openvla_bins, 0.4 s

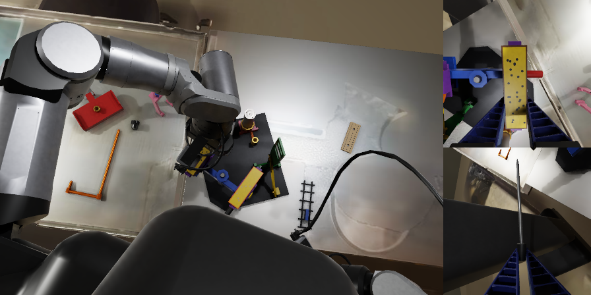R 95 303 762, -79 9 61, 58 -23 78, 13. L -41 8 857, -16 45 88, -82 -55 13, 30. Camera 973, 0 -25 -97

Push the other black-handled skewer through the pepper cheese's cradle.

128 128 128 128 128 128 0 118 139 125 128 114 74 1
